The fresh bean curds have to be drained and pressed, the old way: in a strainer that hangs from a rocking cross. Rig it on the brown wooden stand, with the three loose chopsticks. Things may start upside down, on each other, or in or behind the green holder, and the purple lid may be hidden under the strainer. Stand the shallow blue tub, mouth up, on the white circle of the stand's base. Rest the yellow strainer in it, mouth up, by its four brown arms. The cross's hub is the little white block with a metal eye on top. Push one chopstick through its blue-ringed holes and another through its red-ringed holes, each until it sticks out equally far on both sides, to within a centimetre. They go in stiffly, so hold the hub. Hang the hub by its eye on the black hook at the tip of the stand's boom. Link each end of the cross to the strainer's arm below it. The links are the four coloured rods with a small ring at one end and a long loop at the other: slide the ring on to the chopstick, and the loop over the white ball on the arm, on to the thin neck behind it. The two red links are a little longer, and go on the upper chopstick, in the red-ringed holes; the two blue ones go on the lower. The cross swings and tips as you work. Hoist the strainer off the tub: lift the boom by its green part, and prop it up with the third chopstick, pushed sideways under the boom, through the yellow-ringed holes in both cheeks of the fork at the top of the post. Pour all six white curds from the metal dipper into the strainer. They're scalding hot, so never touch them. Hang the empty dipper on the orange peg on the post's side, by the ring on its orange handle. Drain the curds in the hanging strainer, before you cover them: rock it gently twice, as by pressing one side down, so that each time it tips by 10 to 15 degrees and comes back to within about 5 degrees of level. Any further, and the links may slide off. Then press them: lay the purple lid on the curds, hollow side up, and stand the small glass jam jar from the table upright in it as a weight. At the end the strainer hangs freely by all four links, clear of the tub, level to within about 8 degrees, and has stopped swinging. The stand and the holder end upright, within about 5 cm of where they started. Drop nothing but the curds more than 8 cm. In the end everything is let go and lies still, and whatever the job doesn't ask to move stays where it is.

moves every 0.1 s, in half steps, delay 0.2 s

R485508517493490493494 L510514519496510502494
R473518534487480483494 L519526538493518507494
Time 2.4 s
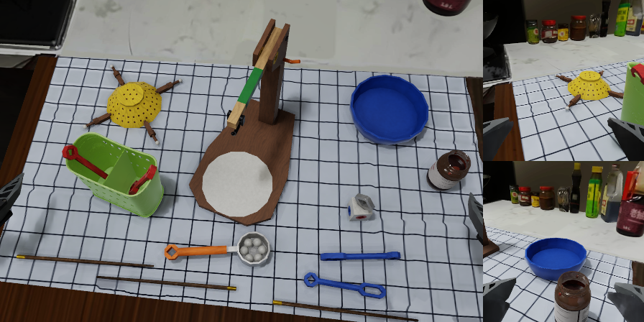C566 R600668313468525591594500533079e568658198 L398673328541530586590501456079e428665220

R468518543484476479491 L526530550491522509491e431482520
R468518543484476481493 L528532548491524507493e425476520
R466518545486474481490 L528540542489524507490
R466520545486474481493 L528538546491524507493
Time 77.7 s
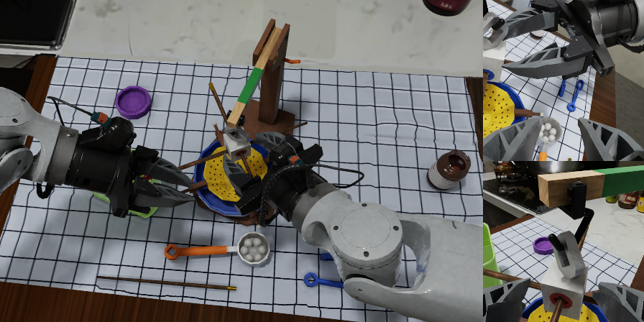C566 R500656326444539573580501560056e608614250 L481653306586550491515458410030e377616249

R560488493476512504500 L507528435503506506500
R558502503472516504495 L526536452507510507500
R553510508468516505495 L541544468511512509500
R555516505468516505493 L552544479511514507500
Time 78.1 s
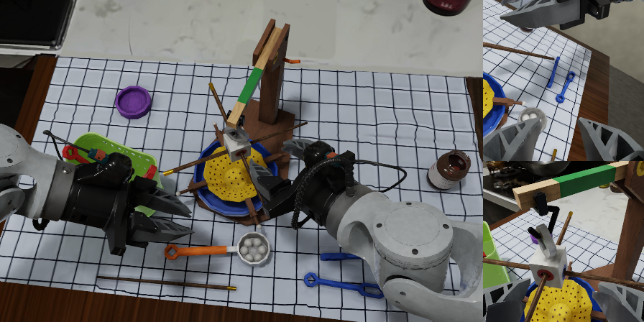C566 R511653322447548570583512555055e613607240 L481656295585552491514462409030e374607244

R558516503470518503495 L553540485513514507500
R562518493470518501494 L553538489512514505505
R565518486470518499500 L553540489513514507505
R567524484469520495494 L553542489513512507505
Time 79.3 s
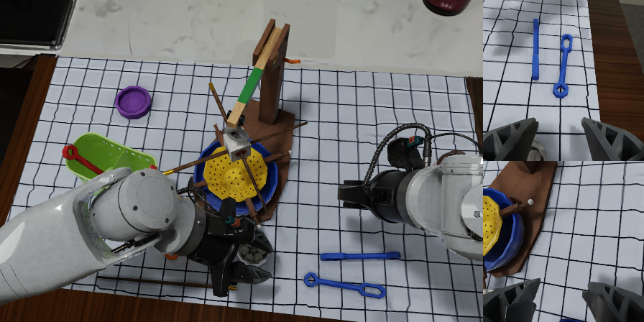C566 R545671311475590536596526500039e615600232 L512684288569571487491492401037e396641261

R529544465473520486500e494526521 L547548490513514509500
R514528479483510491500e495522514 L530530493506508505500
R506526479486510495500 L510510497
R514530473481514492500 L498502504
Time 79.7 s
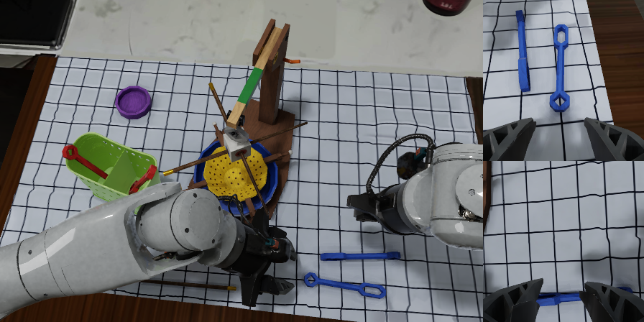C566 R552679304488597521597516483036e614603236 L522693285564576488482500402040e404645267

R512530471483512491500
R507518483492506495500
R505514488492504497500
R507516485490506495500
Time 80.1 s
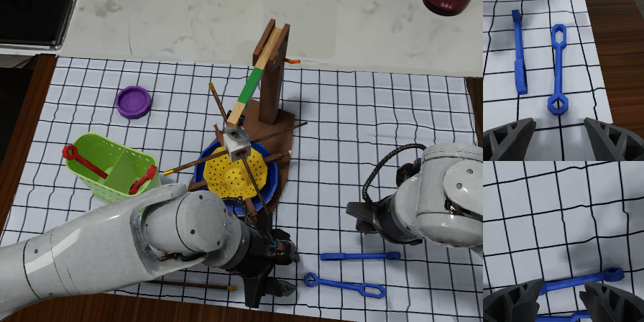C566 R555684300494599512596509474036e614606239 L522694285564576488481500402040e406646268

R505516486490506495500
R503514488492506497500
R505512492494504499500
R505510490494504499500
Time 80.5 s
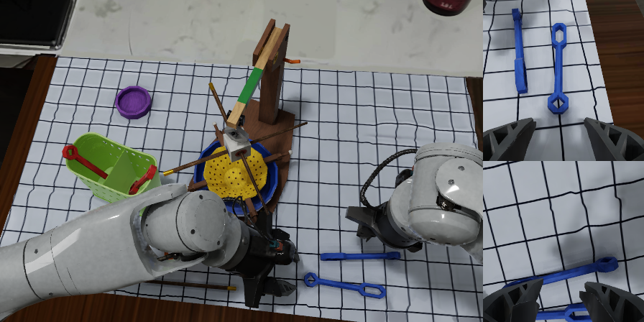C566 R556687297498600506595504470036e613607241 L522694285563576488481500402040e406646268

R503510490494504497500
R503510492494504497500 Le499492510
R503508492496504498500 Le497490510
R502506496498548498500
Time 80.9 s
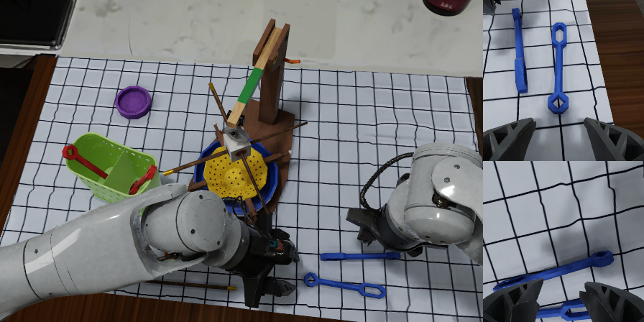C566 R557689295500600502594501467036e613608242 L522694285563576488482500402040e406646268

R502504498500592500500e502494500
R500502498500602500500e502496496
R504498500500602500500
R500498498500602500500
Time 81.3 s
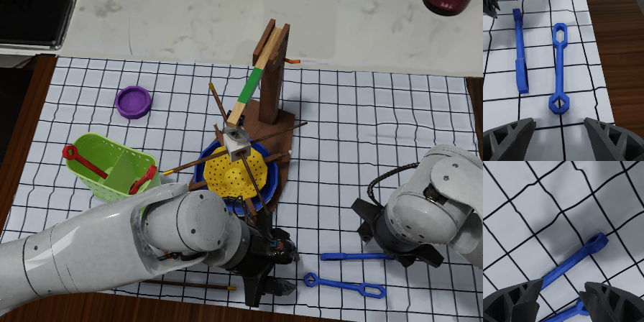C566 R557690295501600501569500428036e613608242 L522694285563576488481500402040e405645269

R502500498500604500500
R500502498500556500500
R502502496500510500500
hold
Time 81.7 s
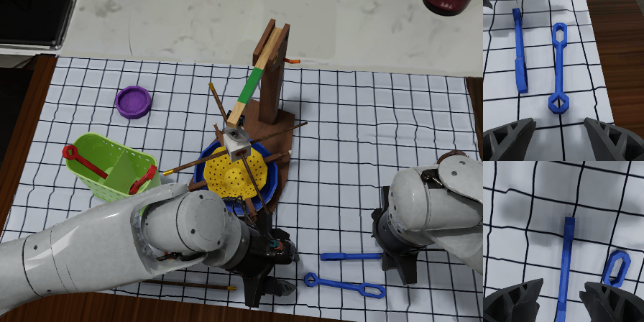C566 R557690295501600501504501400036e613608241 L522694285563576488481500402040e405645269

hold
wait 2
R500520498 L514516499
R500538498 L524530498
R500532496 L518524494
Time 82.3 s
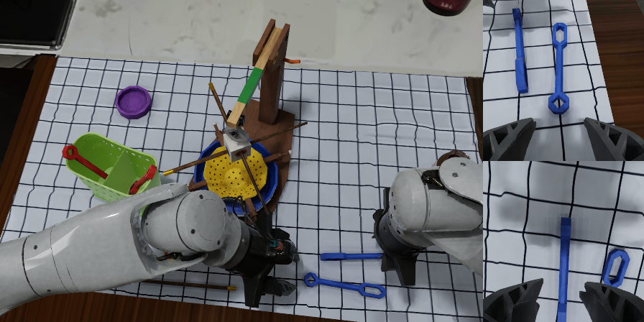C566 R557690295501600501502501400036e613609240 L522694286563576488482500402040e406645269

R498528496 L514522495
R498528500500502500500 L518524496
R498528498e494530499 L518524494
R498522498e494530497 L514518495
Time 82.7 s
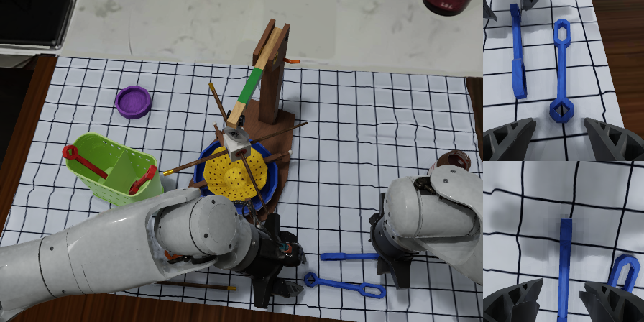C566 R557696294501600501502501400036e612611241 L526699286563576488482500402040e409647270

R496516496 L508510495
R498512498 L506510496
R500512502 L508510495
R500512500 L508510495
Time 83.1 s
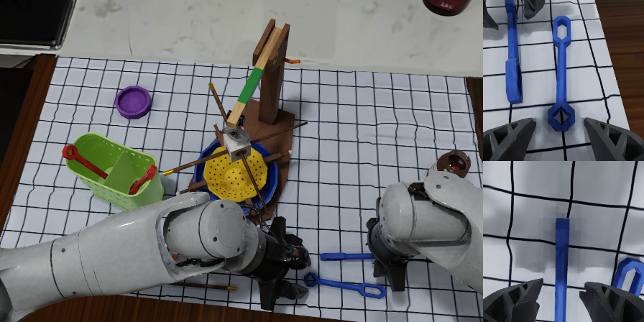C566 R557700294501600500501500400036e612614240 L528702285563576488481500402040e411649270

R500512500 L508510495
R500514500e494522497 L508512497
R500514500e494524495 L510512495
R496510496 L506506496
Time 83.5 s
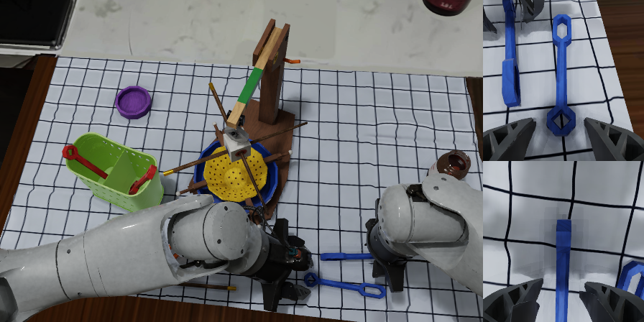C566 R557702294501600501501501400036e611615240 L530703285563576488481500402040e412649270

R498504498 L502502496
R500502502500500500465 L502502498500500500460
R500500502500500500465 L502502498500500500460
R498500502500500500481 L502502498500500500475
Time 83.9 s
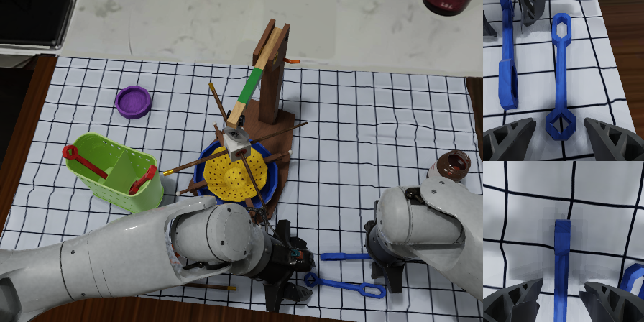C566 R557703294501600501501501400028e611618239 L530704285563576488481500402033e413650270

R498500502500500500492 L500502498500500500477
R500500502500500500492 L500502498498500500477
R500500500500500498492 L500500498498500500477
hold
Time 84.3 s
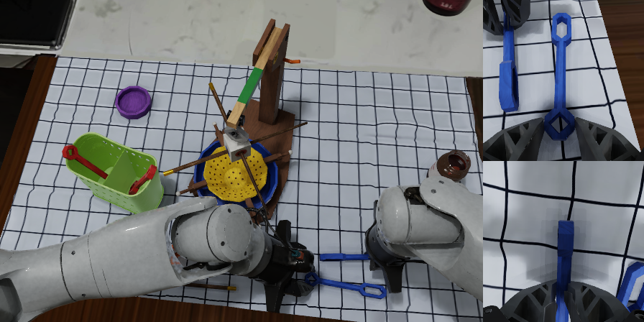C566 R557703294500600500501500400009e611618239 L531704285563576488481500402023e413650270

hold
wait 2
R501456506502498500492 L494458499502502500490
R501412512506494497492 L486416499506506499490
R507428538517486491492 L468428505518518494490
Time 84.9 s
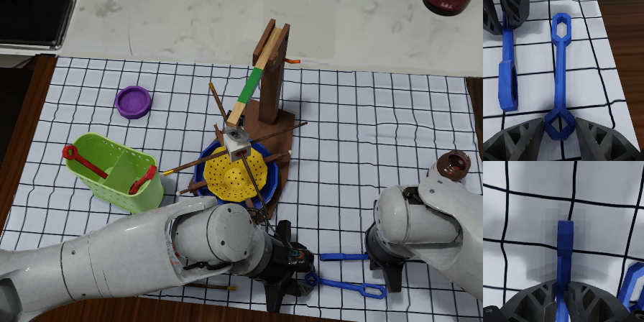C566 R556702294501600500501500400009e611618240 L530704284563577487481499402023e412649270

R511466553525478484492 L448470502525528492490
R506486550525476484492 L435498495526530496490
R502488550523476484492 L435498491524530496490
R500490548523476484492 L439494495526530496490
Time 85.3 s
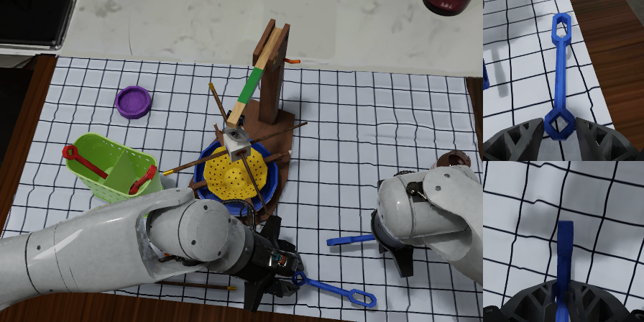C566 R558691302509599513513512402009e611614241 L522694283564576487467511406023e404642271

R498490548523474486492 L440494497526528496490
R498490544523474484492 L444488499526528496490e454464474
R498490542525476484492 L446486503526528498490e460466473
R489492539523476486492 L455478508528528498490
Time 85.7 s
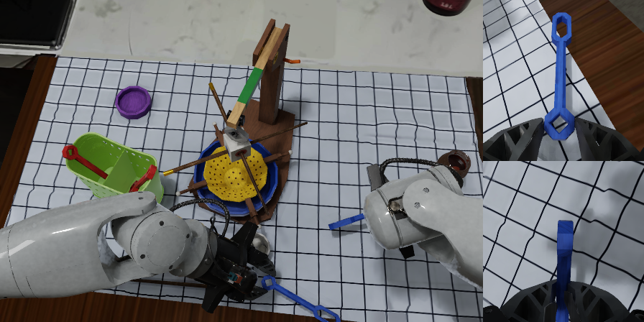C566 R559689313516593533533526409009e611615243 L509694282563576487449528419023e393633268

R489492537523476484492 L459474512530526497490
R485490535523476484492 L463466517530524499490
R483492532523476484492 L467462519530524501490
R482492530523474484492 L470456525532526499490
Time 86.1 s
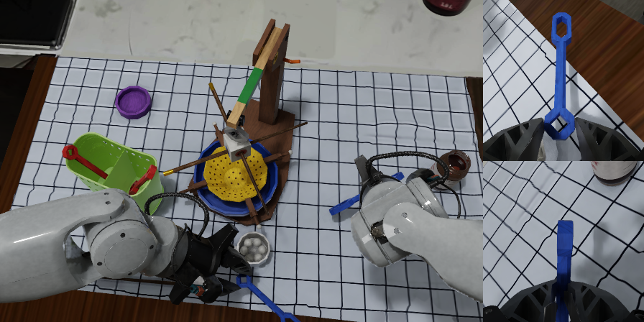C566 R558686322520583553552537423009e610616244 L499691283561578489435543438023e386625263

R480494526521474484492 L472454528532524499490
R480496526521476484492 L471452533534522501490
R480496524521476484492 L470450531534524501490
R482496522523476484492 L467450533532526501490
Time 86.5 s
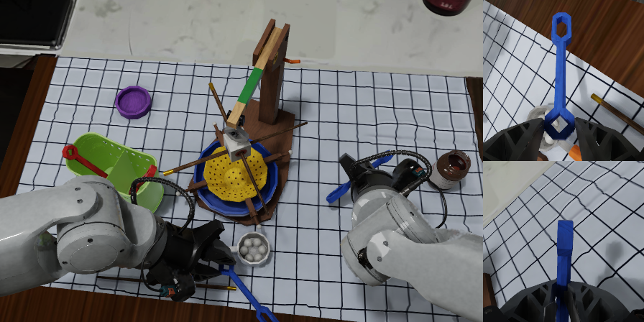C566 R554683330517569570570541442009e609618245 L492683287559580496425553461023e381618260

R480496522523478484492 L467450535532526499490
R480500520521478484492 L465450537532524499490
R478498520521476484492 L463452537530524501490
R479498516521476482492 L465454535532524501490
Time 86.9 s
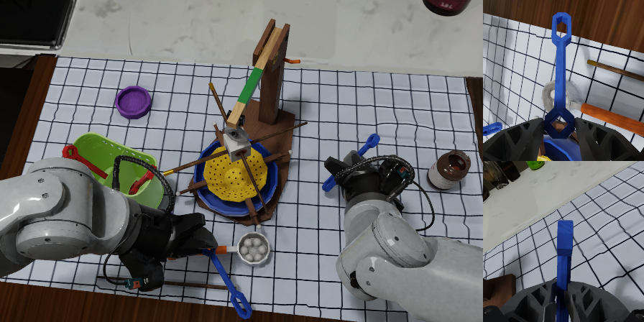C566 R550681335511553584584541463009e609620245 L485675293559581502420559488023e377610255

R479498516523476482492 L469456535532524499490
R479498514523478484492 L474464526530524499490
R479498512521478484492 L476470524530524501490
R477496512521476484492 L480476520530524501490
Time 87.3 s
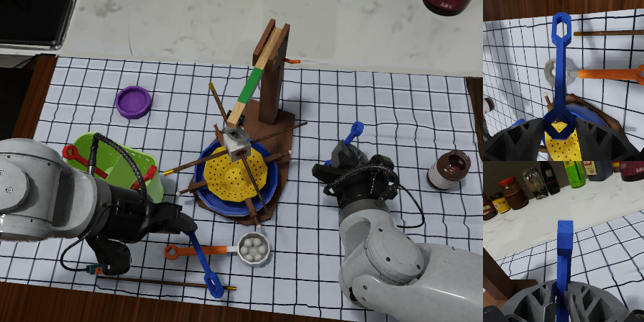C566 R545679340500536593593534487009e608621245 L478666299560580509420558516023e374603249

R479496512523478484492 L483478517532524501490
R479496510523478484492 L487482511530524501490
R476498506523476482492 L491486507528524502490
R478496506523478482492 L492490503530524501490
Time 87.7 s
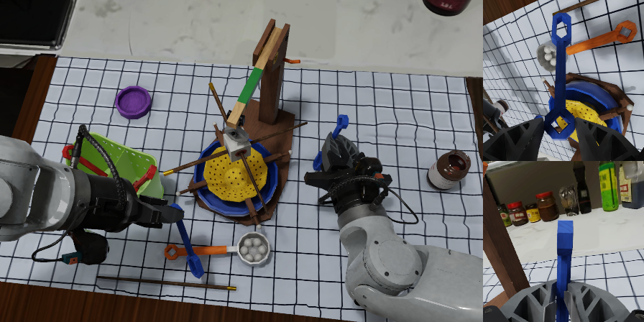C566 R539676343486520597597523509009e607622246 L474662304562577516425551542023e373599244

R478496506523478484492 L494492501528524504490
R477494508523476484492 L496496496526524504490
R479496508523478484492 L498496498528524502490
R491496507513488491492e496512496 L498498496528524502490
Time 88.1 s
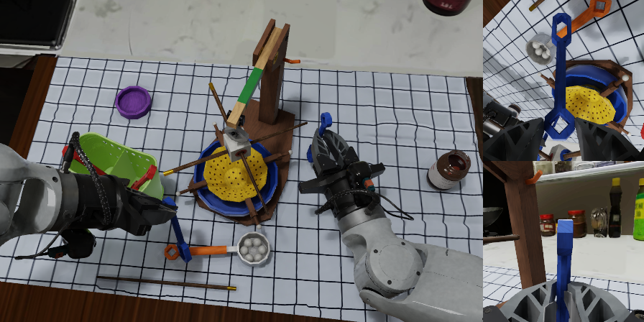C566 R533675344470506595595508529009e606624247 L473660306563574522434537565023e373595239

Re499508492 L499498494528524502490
L499498494528524502490
R504502500 L498498496528526502490
L494504503526524502490e502482498
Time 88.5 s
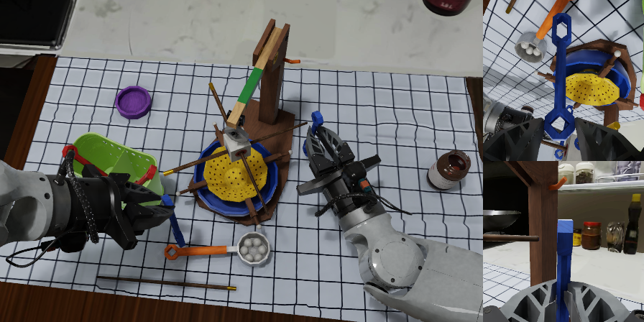C566 R531674345463500593593500537009e606625247 L472659306567570527447520582023e372592236

L489510513526522502490e500486502
L486516525516514503490
L485520531506504501490
L490512527
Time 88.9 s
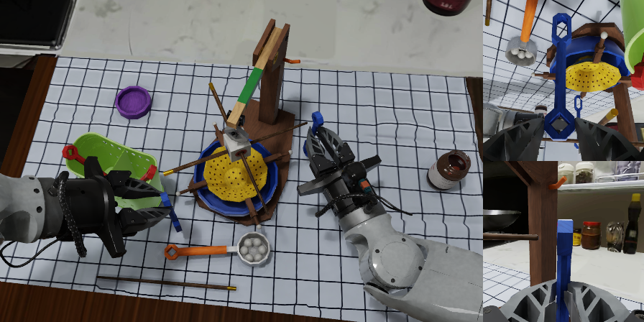C566 R531674345463500593593500537009e606625247 L471661308571565528462502592023e373590236

L492508521
L494506521
L494504521
L495502514
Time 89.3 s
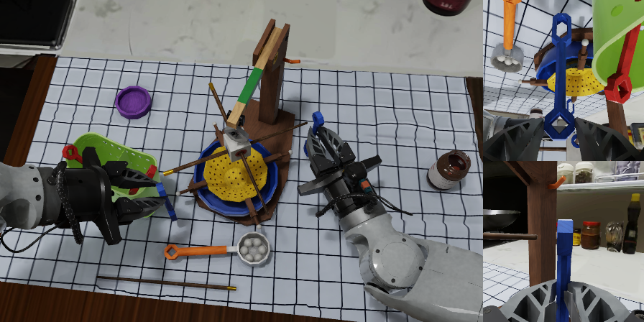C566 R531674345463500593593500537009e606625247 L468664313571565528463501593023e372593238

L497500512
L497498510
L497498512
L495498512
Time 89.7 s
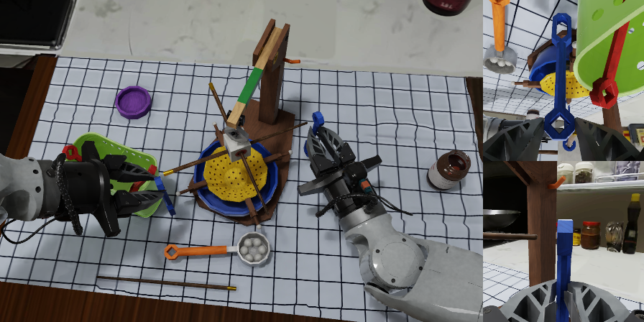C566 R531674345463500593593500537009e606625247 L467665316571565528462501593023e373595240

L497498512
L497496512
L499496508
L501496506
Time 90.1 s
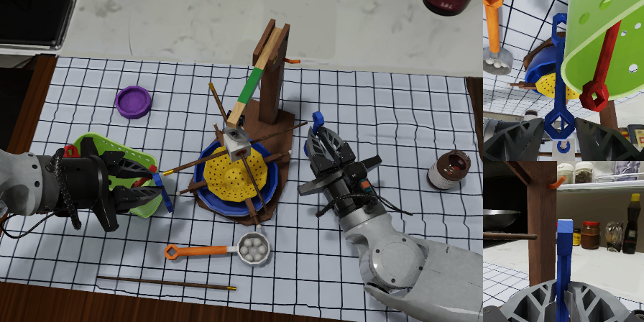C566 R531674345463500593593500537009e606625247 L467665317571565528462501593023e373596241

L502496502
L500494502
L500494502
L500494502
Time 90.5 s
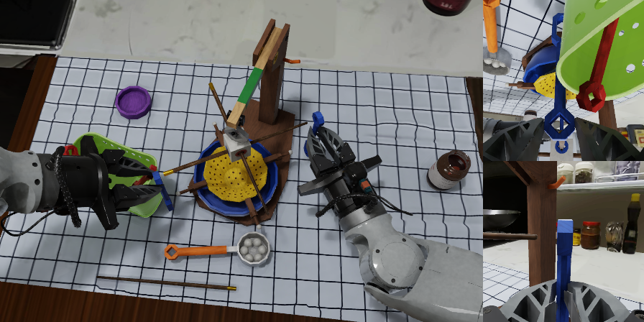C566 R531674345463500593593500537009e606625247 L466665318571565528462501593023e373597241

hold
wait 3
R494500499502500502492 L502498502504500500490
R490500499503502506492 L504494502508498501490
R484500497503502508492 L504498500
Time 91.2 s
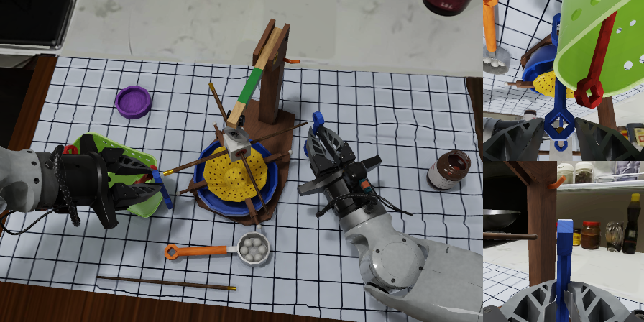C566 R531674345463500593593500537009e605625247 L466664319571564529463500593023e373597241

R482500498503502508492 L504500498
R482502498 L506502501
R482500496 L510502503500500502490
R484498495 L512502503498500504490
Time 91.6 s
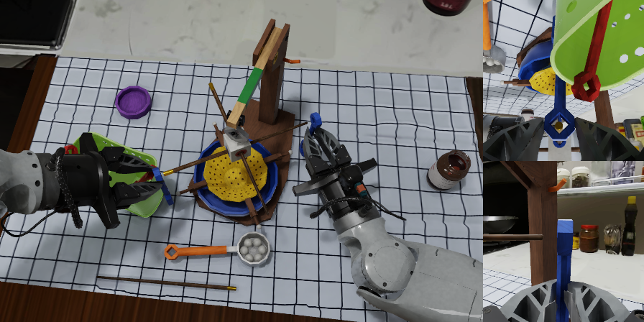C566 R529674345465497594594503535009e604628247 L467664319570564531462496592023e373596241

R481498494 L514498505
R479498494 L515496507500500502490
R479498494 L514498505500500504490
R481500494 L515496507
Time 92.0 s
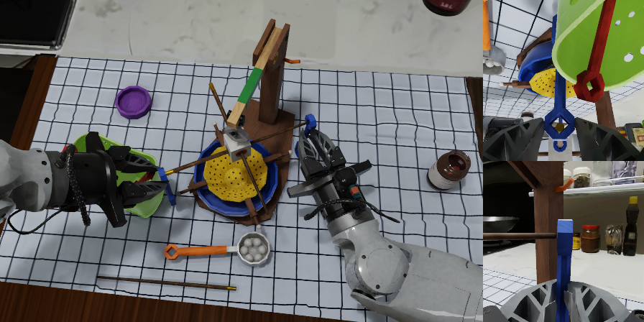C566 R527674344466496594594503534009e603629248 L469664319568566530462497592023e373598243

R481500492 L515496507
R481500492 L515498507
R479500492 L515498507
R477500492502498498492 L517498509498500502490
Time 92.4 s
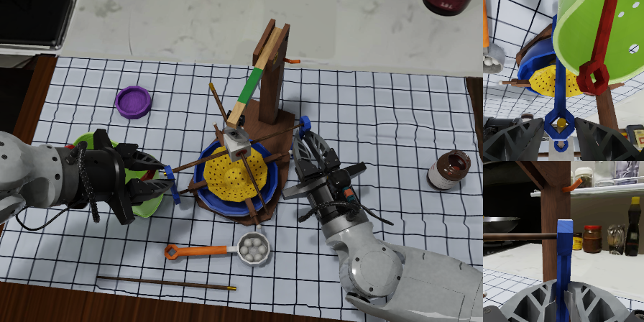C566 R525674343466496594594503534009e602630248 L471664320567567530462496592023e373601245

R477498492502498496492 L517498511498500504490
R483500493 L513496509
R485498493502498498492 L509498507500498502490
R483500493 L509500507498498504490
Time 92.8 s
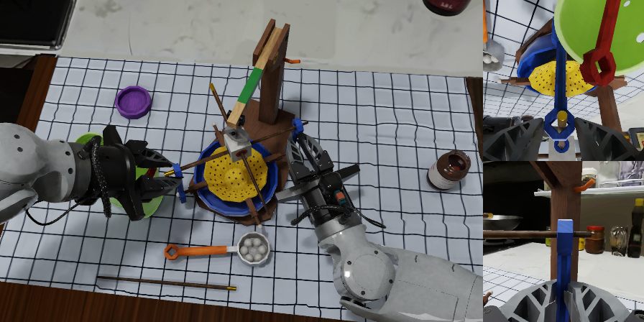C566 R522674342465496594594501535009e601631249 L475664321566569529462497593023e374604248

R483500493500500498492 L515498507500500504490
R486500495500500496492 L513496507
R488504495 L506502505
R492506497e496512494 L502506504
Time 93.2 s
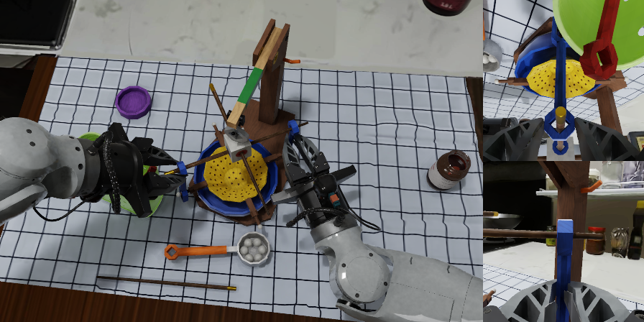C566 R520674341466496594594497534009e601632249 L476664322564571529462497592023e375606251

R494506499e495510492 L500506502
R496502500 L500506500
R496500498 L500506500
R496500498 L500506500
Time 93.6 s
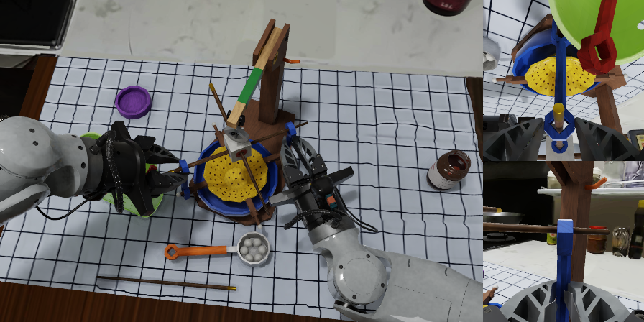C566 R520675341465497594594497534009e600633249 L477664322564571530462496592023e375607251

R496500498 L500504500
R496500500
hold
hold
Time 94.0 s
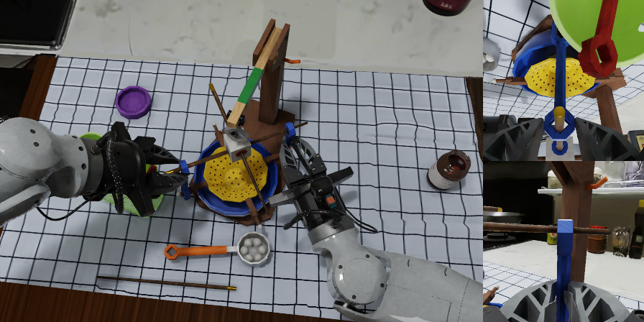C566 R519675341465497594594497535009e600633249 L477665322564571530462496592023e375607251

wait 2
R500500500500500502520 L500500500498500500519
R500500500500500500520 L500500500498500500519
R500500500500500500514 L500500500500500500515
hold
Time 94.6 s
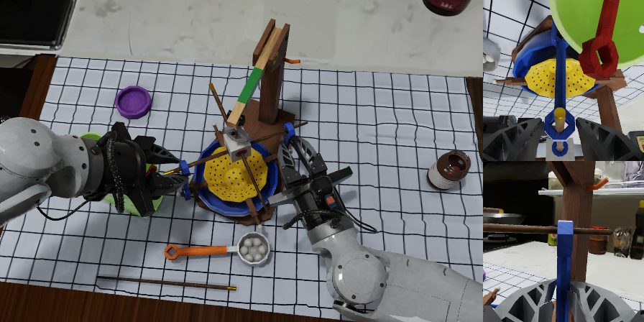C566 R519675341465496594594498535020e600633249 L477665322564571529462496592033e375607251

hold
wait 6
R508502477 L479478492
R516502456 L458458483
R517508458 L461456491502498500500
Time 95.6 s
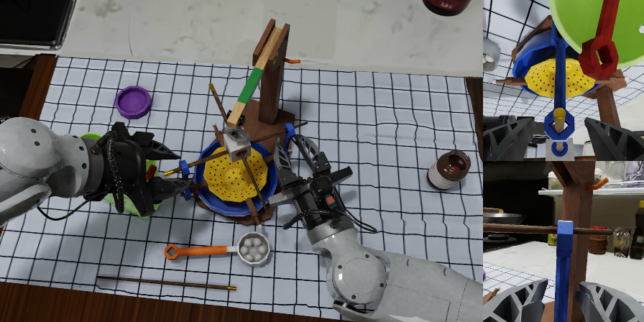C566 R519675340465496594594498535028e601633248 L476665322564571529462497592041e375606250

R508506451496494496500 L457470496496490496500
R503502438493488493500 L448476496491482491500
R489500437491478487500 L440488503487474489500
R475498444487472485500 L444504505485472487500
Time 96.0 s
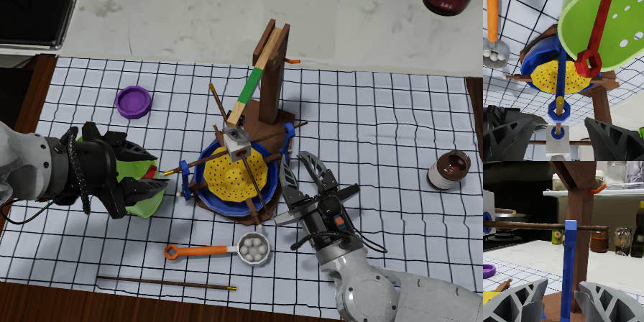C566 R521675331462497592592497538028e604630244 L467658319564570530457501590041e373597242

R472496452487472483500 L442512507483472487500
R470498454489472483500e520466474 L440512507483472487500
R470506454489472485500e514474477 L441510509483470487495
R472514454487472485500 L440512507483470487495
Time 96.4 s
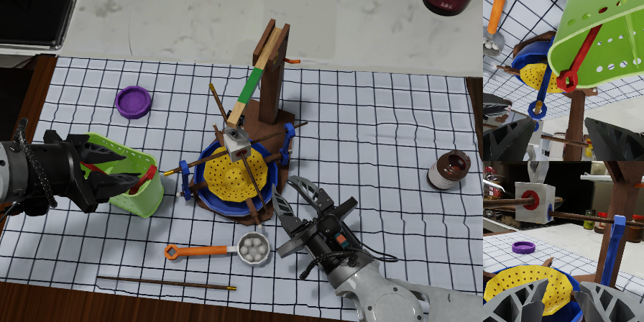C566 R515676319444511582582491557028e609622239 L456657320565567535441516579041e373589234

R470520454487472483500 L440510507483472485495
R470520458489472483500 L440510507483472485500
R470522456489470485496 L441510509483470487500e507470487
R470524456489470485500 L440510507483470487500e507470491
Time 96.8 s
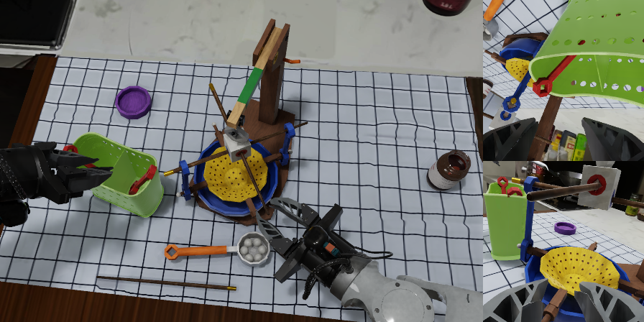C566 R508680308430526566566489574028e611617236 L445658322565565540429532563036e374584229

R470526456489472483500 L440510507483472487500
R466524457489472483500 L440508507483472487500
R462524455487470485500 L440512505483472487495
R464524455487470485500 L440510505483472487495
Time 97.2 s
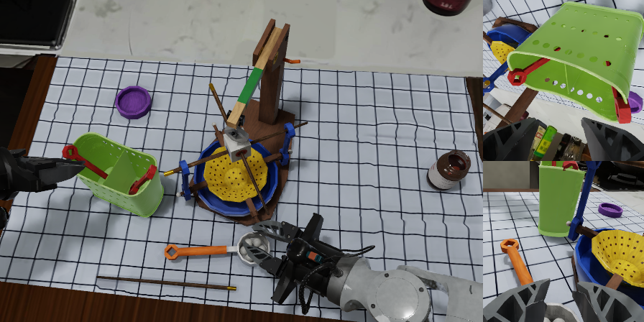C566 R501686298422541546547490588025e611617238 L433659324563563546422547542035e375579227

R469522463491474487500e488520519 L446510505485474487495
R473520470493478489500e487522517 L454508504487478491500
R478518474493482491500 L462508501489482493500
R487508487496490494500 L476504502494490497500
